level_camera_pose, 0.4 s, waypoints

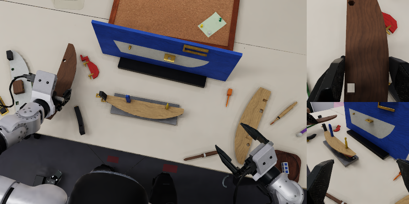R 189 779 123, -62 20 76, 77 0 63, 81. L -262 876 278, 21 70 68, 96 -2 -27, 49. Camera 940, 0 96 26, 100 0 0
R547695281438520576577500563081 L434719319521570568596498473049

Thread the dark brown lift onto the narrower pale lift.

R547695281438519576578500563082 L454707314559568543563495422008
